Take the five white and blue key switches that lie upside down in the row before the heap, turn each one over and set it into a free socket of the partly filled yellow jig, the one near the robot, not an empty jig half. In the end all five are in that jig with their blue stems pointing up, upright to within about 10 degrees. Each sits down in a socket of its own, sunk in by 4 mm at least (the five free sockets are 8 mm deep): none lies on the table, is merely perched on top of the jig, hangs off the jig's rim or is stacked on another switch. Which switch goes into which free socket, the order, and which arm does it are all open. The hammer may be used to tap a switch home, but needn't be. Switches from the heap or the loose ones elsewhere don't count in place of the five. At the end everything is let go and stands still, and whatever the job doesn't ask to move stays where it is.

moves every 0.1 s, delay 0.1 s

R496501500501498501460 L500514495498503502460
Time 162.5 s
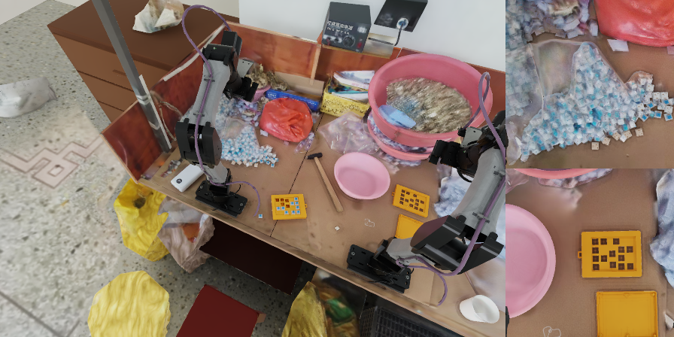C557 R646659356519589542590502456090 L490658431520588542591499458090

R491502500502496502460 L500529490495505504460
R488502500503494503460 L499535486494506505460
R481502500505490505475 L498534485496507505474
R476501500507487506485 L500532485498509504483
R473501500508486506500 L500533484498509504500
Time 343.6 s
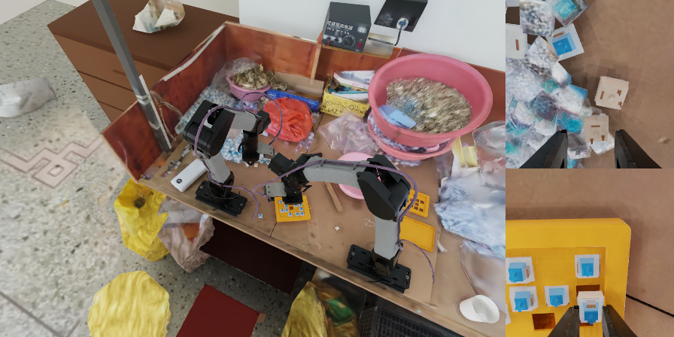C557 R534725360495600506493494600012 L499727406500600501503501400024

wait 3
L500502500500497499500
R499501499499499499500 L499505500500495499500
L499507500500496500500
L499508499499496500500
L500506500500497499500
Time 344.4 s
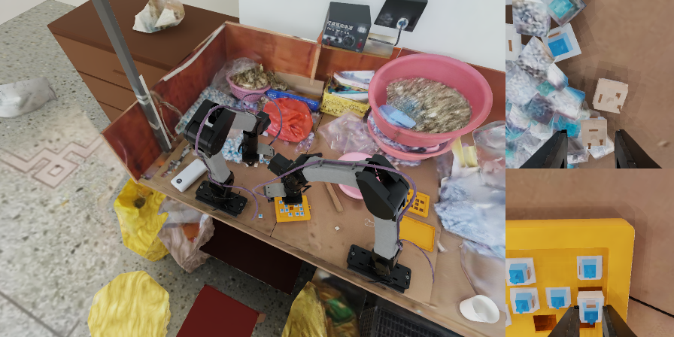C557 R534725360496600505493495600012 L499728405499600500504500400024

L500503501500497499500
L500502501500497499500
L500501501500497499500
L501501500500497499500
hold
L501501501501497499500
R500502500 L500501501500496499500
R501504500 L500502501500496499500
R501503500 L500502501500496499500
R501503500 L500501500500497499500
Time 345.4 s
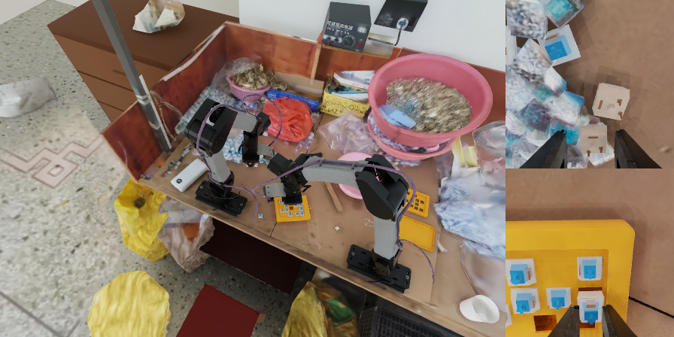C557 R534725360496600505493495600012 L499729406499600500505500400024

R501503500 L500501500500497499500
R501503500 L500501500500497499500
R501503500 L500501500500497499500
R500503500 L500501500500497499500
R501503499 L500501500500497499500
R501502499
R501502499
R501502499
R501502499
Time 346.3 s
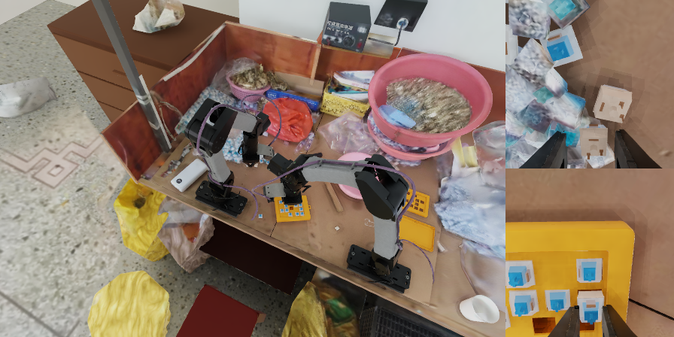C557 R534726360496600505492494600012 L499729406500600500507500400024

R501502499
hold
R501501499
R501502499
hold
R502502499499500499500
R502504498
R502503499
R502502499
R502501499
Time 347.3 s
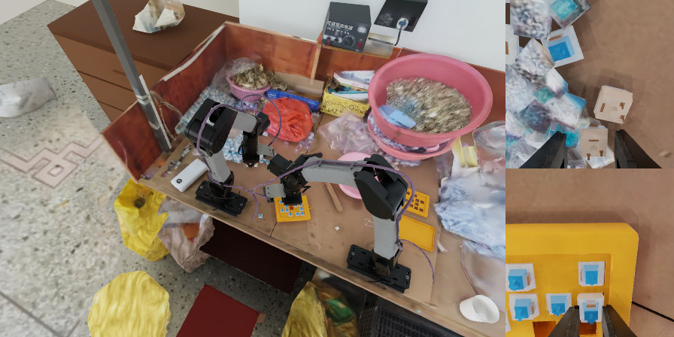C557 R534726360496600505492495600012 L499729406500600500508500400024

R502501499
R502501499
R502501499
R502501499
R502501499
R502501499
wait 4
R500500501500500499508 L500499500500500500484
R500500501500500499508 L499499500500501500484
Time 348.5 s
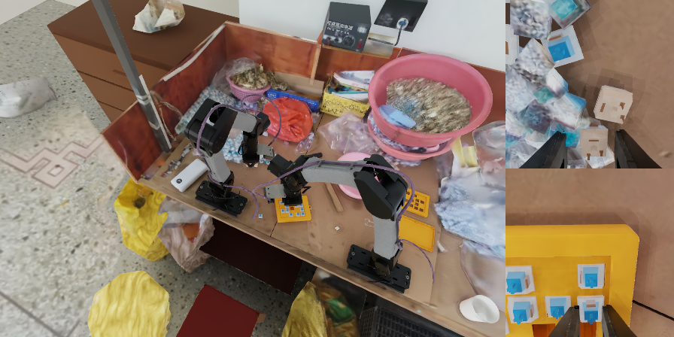C557 R535727360496600504492495600013 L499729406500600500508500400020

R500500500500500499506 L499499500500501500492
L499499500500500500495
L500499500500501500495
L500499500500501500495
R500494501 L500495500
R499489502 L500490500
R498483503 L500485499497498498490
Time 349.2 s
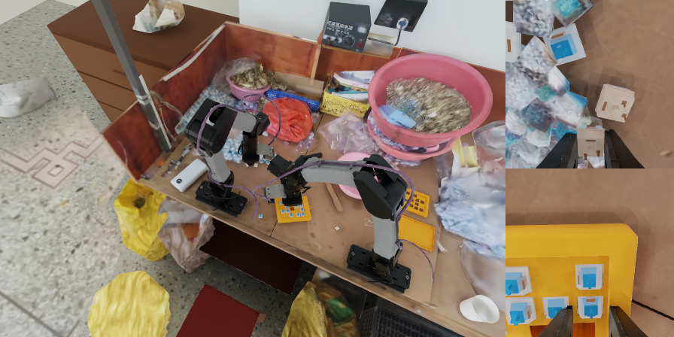C557 R535727360497600504492496600019 L499729406500600500508500400014

R496478504 L502481499493496495490
R496476504501502505506 L506476497488492491504
R498475503502503510506 L510472492484491488500
R500469501503506517500 L515470485480490487500
R500461501505508524500 L518469479478490486490
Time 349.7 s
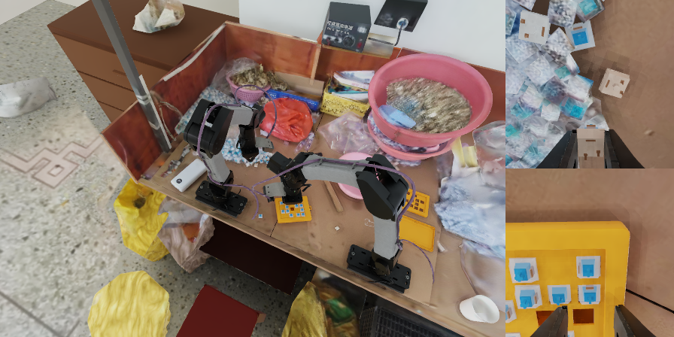C557 R535723359495600502492497600025 L499722406509599492518490402013

R499457505507510529500 L522470473476489486490
R497456508507510531500 L524470469474487486504
R497458507507509532500 L527470466473486486500
R498459507507509532500 L530468466473485486500
R500458505507509533500 L533467466474484485490
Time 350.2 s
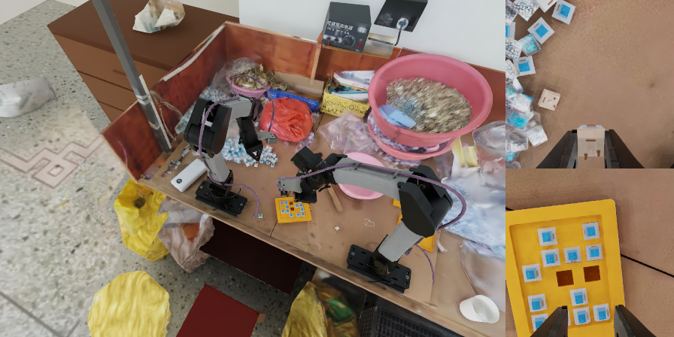C557 R540713357472596508504493600025 L506713400527593473525467409013

R500455506507509533500 L536466465474484485490
R502454506507508533500 L539464464475485485504
R503453506508508533500 L541462463476485484500
R504455504508507532500 L540463464476485485500
R504455503508507531500 L538466464476485486490
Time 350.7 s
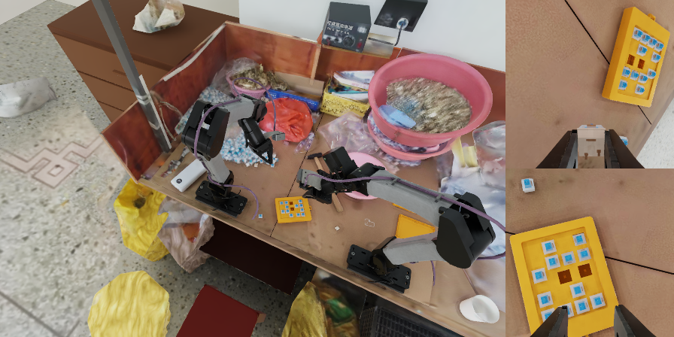C557 R548701356442579519521491597025 L519702387550575456531437429013

R500460504507504526500 L530473474480487489490
R502460504507504525500 L531474476481487489504
R504460503507504526500 L533473477481487488500
R505464502507504523500 L530476480483489489500
R505461501508504524500 L532473481482489488490
